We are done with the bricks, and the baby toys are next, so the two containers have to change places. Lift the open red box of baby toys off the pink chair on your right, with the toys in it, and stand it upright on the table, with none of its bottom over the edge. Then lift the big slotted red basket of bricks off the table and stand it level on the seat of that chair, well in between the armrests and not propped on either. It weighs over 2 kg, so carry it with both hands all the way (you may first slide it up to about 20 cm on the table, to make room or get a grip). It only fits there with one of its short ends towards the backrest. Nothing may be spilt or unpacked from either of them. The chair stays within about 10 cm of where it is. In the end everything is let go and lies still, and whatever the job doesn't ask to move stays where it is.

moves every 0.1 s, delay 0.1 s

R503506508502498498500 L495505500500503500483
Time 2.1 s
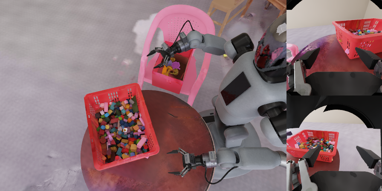C559 R510727444411527462460498592099e662737479 L531768308403525500500500600097e692747306

R505512517503496497500 L490511501500506499483
R508524535506493494492e508462534 L482517498499509499463
R512533546508490491492e507452542 L477519498499511499472e474509468
R514542558511489489488 L472520494499511499462e468511467
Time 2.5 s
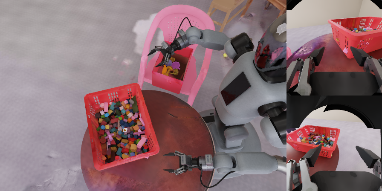C559 R513734453418535454450495586093e662728486 L525773309404526512512500599061e686749300

R515543563511488489492 L470520495499511499476
R515544565511488489489 L468518495499510499473
R515543565511488488493 L467517495499509498484
R516543564511488488490 L466514494499508498482
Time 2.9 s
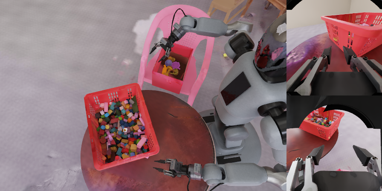C559 R520751475435554446432491573080e657713500 L512779308407528526527500596027e672753289

R516542564511488489493 L466513494500508499489
R516543564511488489489 L466511493500507499490
R517544563511488488492 L465511492499507499495
R518543563511488488489 L465509493499507499494
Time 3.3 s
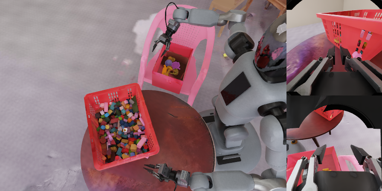C559 R527766498455571445418491556069e643701509 L499783306411529536538501593014e655756283

R519543563511488488493e450463519 L464510493500506499500
R517541559510489489491e447461515 L465510493500506499495
R518539555510489489494 L465510493500506499500
R517531544508492491493 L465510492500506498500
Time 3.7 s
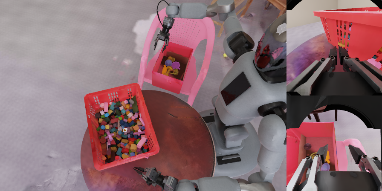C559 R532782519475582449408496538059e625689515 L485785305415529544547500588007e638756279

R513522534507495493500 L464510492500506498500
R508512519504498496500 L469508493499505499494
R505505509502500497500 L475508494499504499494
R503502502 L487507497
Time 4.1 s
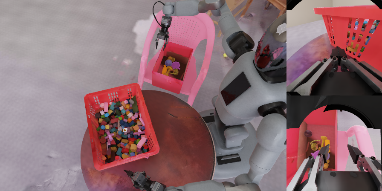C559 R535787528482586453406500535055e613682516 L473788302420531551554500584000e623754278

L495504498
L500502500
hold
hold
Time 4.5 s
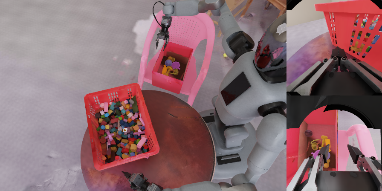C559 R535787528483587453406500535055e609680515 L471789302420531551554500584000e620754278

hold
R501511501500500500495 L499500507
R501522502500500500495 L498500512
R507537506501500498484 L498500515
R511547508502500497487 L498500514
R516547509503499495482 L499501515
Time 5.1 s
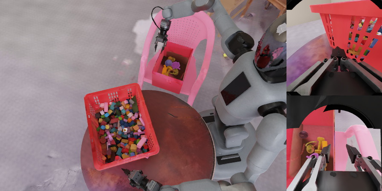C559 R533798527480585452407498536040e596677513 L470788307420531551554500584000e619755280

R512537507502499497489 L499501516
R503528505502499499486e492525495 L499502515
R499524503501500500491 L499501514
R497513501500500501472 L500501508
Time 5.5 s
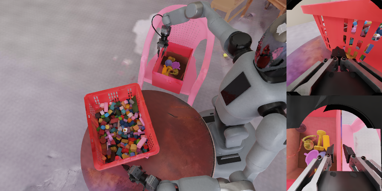C559 R536811528483587453406500535024e586684509 L469788312420531551554500584000e619756281

R498504501500500501476 L501501503
R497499502500500501486 L501502499
R498499501 L501502499
R498499501
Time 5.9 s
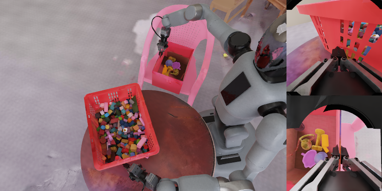C559 R536812528483587453406500535004e586687509 L469788313420531551554500584000e619756282

R498499501
R498499501
R498499501
R498499501
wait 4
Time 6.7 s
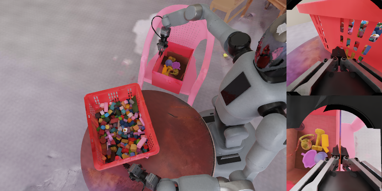C559 R536812529483587453406500535004e587686509 L470789313420531551554500584000e619756282

R500494500 L499500506
R500487500 L497500512
R501475500 L496499522
R503466498 L497499530
R500459496 L496497543502503501500
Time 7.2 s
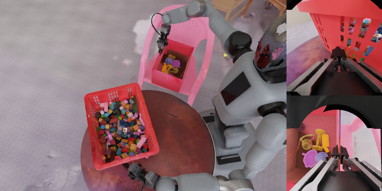C559 R536803530483587454406500535004e594682512 L468789316419532548551501586000e618757285

R498456494 L496497550502504501500
R495454492 L495497550501504501500
R493453492 L494495548501504501500
R491453492498500502497 L494495546501504501500
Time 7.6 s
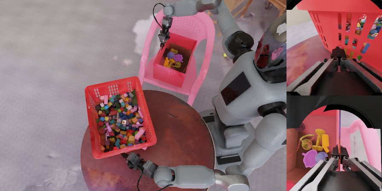C559 R538787530484587454406501535004e611679516 L466790332420532551554500584000e615759290

R492452494 L495495546501504500500
R494455495 L496496539501503500500
R495458496 L497496533
R496467496 L499497521
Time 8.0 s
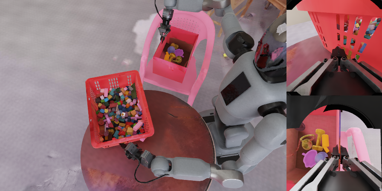C559 R536769529483587453406501535004e621682516 L464790344421532553555500583000e612760294

R497475497 L500497513e496496494
R501489498 L500497508e497496492
R501497498 L501497508
R501500497 L501497508
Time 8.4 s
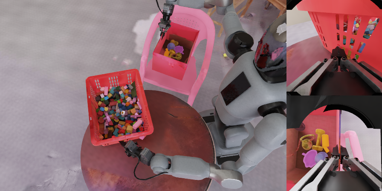C559 R536763529482587453406499535004e622680516 L464789345421532553556500583000e612759294

R501500497 L501497508
R501500497 L501497507
R501501497 L500497506
R501501498 L500498504
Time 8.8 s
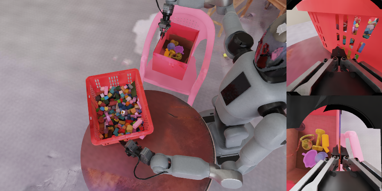C559 R536763529482587453406500535004e622680516 L464789346422532553556500583000e611759294

L500498503
L500498502
hold
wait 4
R499500489500499500497 L505495492502498499500
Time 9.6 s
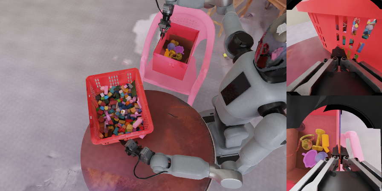C559 R536763529483587453406500535004e623680516 L464789347422531554557500582000e613760294

R498500479500498500497 L511491485505496498500
R497499460500496501497 L522485469508493497500
R496498447500495501497 L529484453510490495500
R496498434500493501497 L534478445513487493514
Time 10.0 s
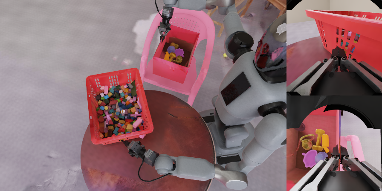C559 R535764515485587453405501532004e626680516 L472782339419528552551487585000e622761293

R495498430500492501497 L536472446515486493506
R497498428500492501497e503494500 L536468447515486493505
R497498428500492501497e498494500 L534466448515485493500
R498499428500492500497 L531463452515485493505e536498500
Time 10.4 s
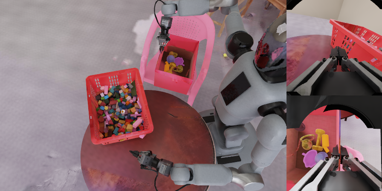C559 R533764488488587452403500523004e628679516 L485769321413525543532461587004e639763293

R497499428500492500497 L530462456515486493506e531497499
R497498428499493501497 L530462457514486493509
R498499429499493501497 L529462458515486493506
R499499428500493500497 L529462459515486493508e526486477
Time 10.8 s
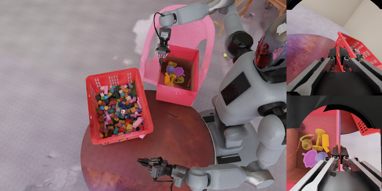C559 R531764460492587451401500515004e621679516 L497752307408524532511437577013e649762294

R499499428500493500497 L529464457513486492506e524483471
R499499428499493500497 L528467461513487492508
R499499429499494500497 L526468463512488493506
R500499430500495500497 L520476471508490495505e510491485
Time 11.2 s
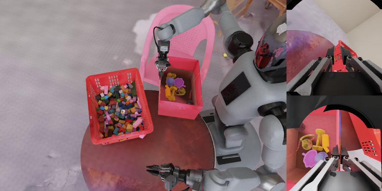C559 R530763432496587450400500508004e607678515 L508737293406527522491421561022e656758288

R500500430500495501497 L514484477505493496500e513485477
R500500430500495501497 L508496486502496497500
R500499430500496500497 L503501489
R500498430499497500497 L502505493e513483477
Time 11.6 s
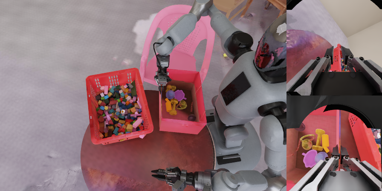C559 R529764404499587451400500503004e586678508 L511732289406528519487418556024e659755282

R498498430e441491468 L501505493e516477470
R497500431e441488461 L502508495498500498500
R495501434501501501497 L501507496
R491502434501505501497 L500503494e511477475
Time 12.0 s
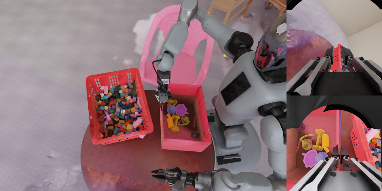C559 R529764376499587450400501503004e563675493 L511733288406529518486419556024e662750276

R491500431499507501497 L500501496e513471468
R485500435500512502497 L501504500
R481502438501517501497e462486438 L500502501
R481501449501519502497e471493446 Le507481481
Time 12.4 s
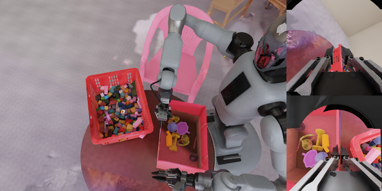C559 R525766349491587452402502521004e546673473 L511733287406529518485419557024e664745271

R482500459500521502497 Le508478478
R484499469499523501497
R488498471498523501497e487492460
R489497475499523502497e489485457
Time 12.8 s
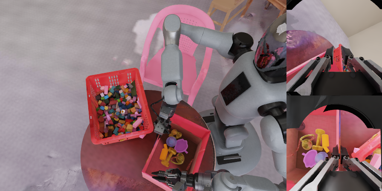C559 R521767335476587457414502551004e537673454 L511733287406530518485419557024e665741267

R488497480500522503497 Le504486488
R490498481500522502497 Le504486488
R493498478499523501497
R495497478498521501497
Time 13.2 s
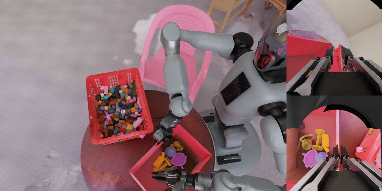C559 R518768328461587470438499578004e534673436 L511733287406529518485419557024e666739265

R494497480498518501497
R494498483499516501497
R495498483499515501497
R495501487499511501497
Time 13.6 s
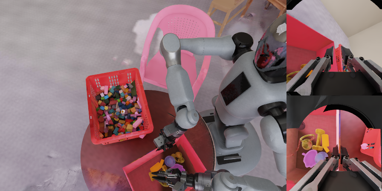C559 R518768322456587478454499589004e533677425 L511733287406529518485419557024e666738264

R495504490499507501497 Le502494495
R495508495499505501497 Le502494495
R495510497499503501497
R495511499
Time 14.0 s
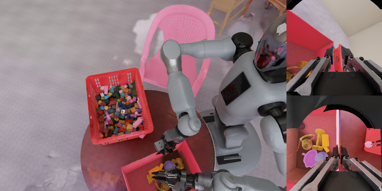C559 R518772320455587480460500592004e534680420 L511733287406529518485419557024e666737263

R495510499
R496504499
R496501500
R496499500
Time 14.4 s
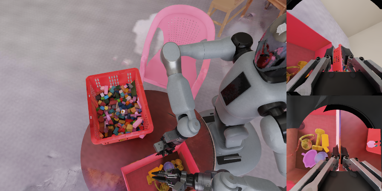C559 R518775320455587480460500592004e534682419 L511733287406529518485419557024e666737263

R496499500
R496499500
R496499500
R496499500
R497499501
R498499501
hold
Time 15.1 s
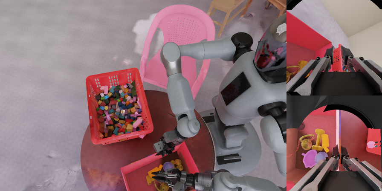C559 R517775319454586480460500592005e534682419 L511733287406529518485419557024e666737263

hold
R499500501500500500523
R499500501500500500523
R500500500500500500518
R501500499500500500505
hold
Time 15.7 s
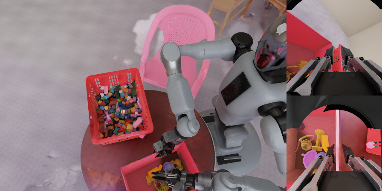C559 R517775320454586480461500592025e534681419 L511733287406529518485419557024e666737263

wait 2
R501490500
R501480500
R500460499500500500508
R500447500500500500508
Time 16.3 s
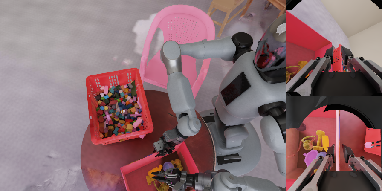C559 R517764320454587481461499592029e534676422 L511733287406529518485419557024e666737263

R489440511498500501512
R481443524498500501508
R468462541498502501508
R464478548497502502505
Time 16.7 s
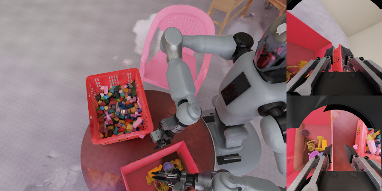C559 R510746328453586480462501592039e534668433 L511733287406529518485419557024e666737263

R460494556498503502505
R461500557498503501500
R462504557498503501500
R461504557498503501500
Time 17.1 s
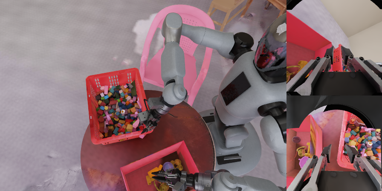C559 R491745353450584478466504594043e540667458 L511733287406529518485419557024e666737263

R461505557498502501500
R459505558497503501500
R458506559497504501505 L501503510500503498500
R459507558498504501505 L502506521500506495500
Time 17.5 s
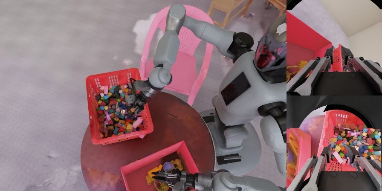C559 R477745372448582476468507594045e546668474 L511734289407530519485419557024e665736262

R459507559498504501505e520497529 L503508533499509493510
R459507560498504501500e519494524 L503508540499511492510
R457505561499504501500 L504510543500512492513e479482478
R457505561498504501500 L504509542500512492508e476480478
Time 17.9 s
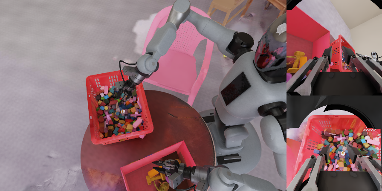C559 R460747394445580475471509595049e554668484 L513738304415541532484421559035e659732257

R457505561498504501500 L504511541500512491510
R458508562498504501500e508496508 L503510541500512491507
R458510561498504501505e503493503 L501511540499512492509
R456510564499504501505 L500511539499512492506e462497493
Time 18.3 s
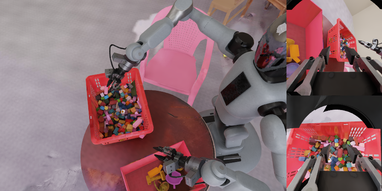C559 R444749415443578474473513596050e557669488 L515743321427552546484423562046e647729251

R456511564499504501500 L496514538500512491507e459500497
R457514562499504501500 L493517535500511491505
R462516558499504501500 L488521534500511492500
R464516555499504501500e484503482 L485523533500512492500e453506509
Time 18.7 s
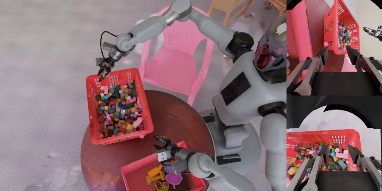C559 R427753438441576473476515596054e554670485 L513751336444560557485425564053e631730252

R473513542e485500481 L484520525500509493500e459497505
R480510534 L484517516500507494500
R490505518 L491510508500504497500
R498505509 L495504501e494497499
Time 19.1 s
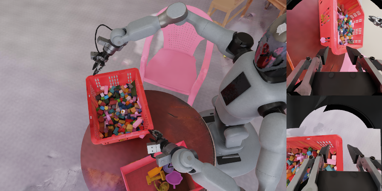C559 R419756450439575474478516596054e550671480 L509758344455564563485426565053e618732255

R501503502 Le499495497
R501503501
R501503501 L499498500
R502503500 L499498500
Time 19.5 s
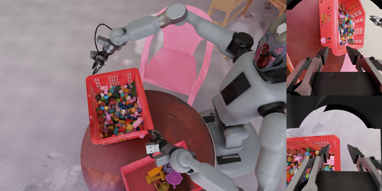C559 R419756450439575474479515596054e550671480 L508758344455564563485426565053e617731254

R501503500 L499498500
hold
hold
hold
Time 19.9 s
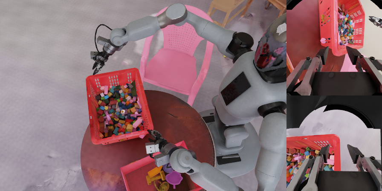C559 R419757450440576475479515596054e550672479 L508758344455564563486426565053e617731255

hold
R499508498 L497505505
R497517496 L493511509
R497526494500500500493 L491518514500500499494e488499503
R495529494500501500493 L489520515500500499494e486496501
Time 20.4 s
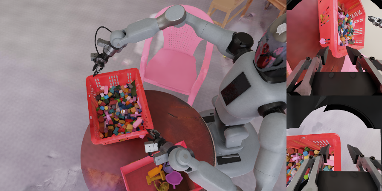C559 R418763449440576475478515596052e548674477 L506761348455563563486426565052e615733257

R495528494499501500491 L489520514500500500491
R495526494499500500494 L489519514500500500494
R495523497500500500493e491510484 L491518513500500499494
R495521498500501500495e491509484 L492516512e488495501
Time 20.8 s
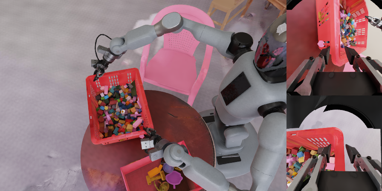C559 R416773446440576474479516596042e545680473 L502768353455564562486426566043e610733258

R498512501501500500460 L495509506500499500460e492491496
R500505503500500500460 L499504499499500500460
R498499502500500501471 L500502499500500500470
R498498501500501501477 L500500500500500500478
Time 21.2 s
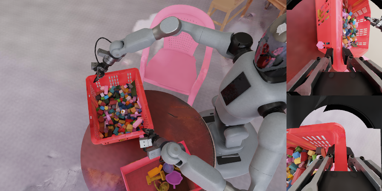C559 R416777446440576474478516596023e543682470 L500770355455564562485426565023e608732259

R498498501500501501477 L500500500500500500478
R499498501500500500477 L500500500500500500478
R499498501
R499498501
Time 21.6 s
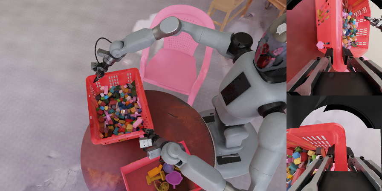C559 R416777446440576474478516596023e543682470 L500770355455564562485426565023e608732259

R499498501
R499499501
R499499501
R499499501
R499499501
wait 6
R499494501 L500496500
R499490501 L500491500
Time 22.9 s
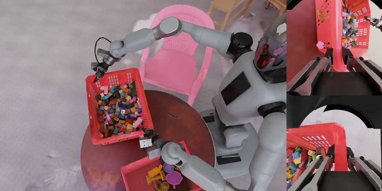C559 R416777446441576474478516596023e544681470 L500770355455564562485426565023e607731258

R499480501 L500481500
R497470501 L498471500e493482490
R493461499499500503490 L495464499e491479489
R492458499499501503490 L494463499
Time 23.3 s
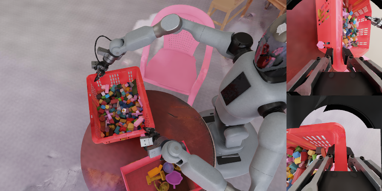C559 R418771446442577474478516596023e544677472 L502764355456565562484427566023e606728257

R494467500 L496470500
R495473500e502482501 L496476500
R494480499e500487499 L496483499
R493485499 L496488500e498492496
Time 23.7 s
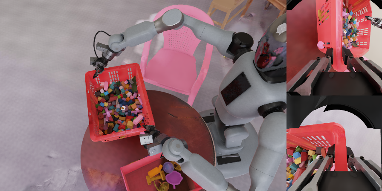C559 R418764446442577475479516597023e545672473 L501758355456565562484427566023e604724255

R493488499 L496490499e499493496
R494489499 L496491500
R494489499 L497491500
R494489500 L497491500
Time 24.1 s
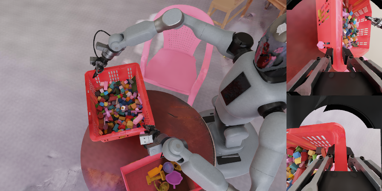C559 R418764446442577475479516597023e545672473 L501757355456565562484427566023e604723254

R495490500 L497492500
R496494501 L498494500
R498497501 L499496500
R499498501 L499498500
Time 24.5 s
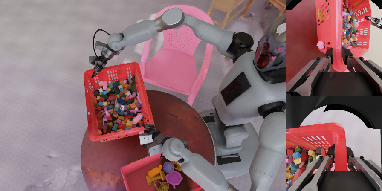C559 R416762445441576475479516596023e545671473 L501756355455564562485426566023e604723254

R499498501
hold
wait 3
R503500504 L502500502
R507500508 L504500504500501500490
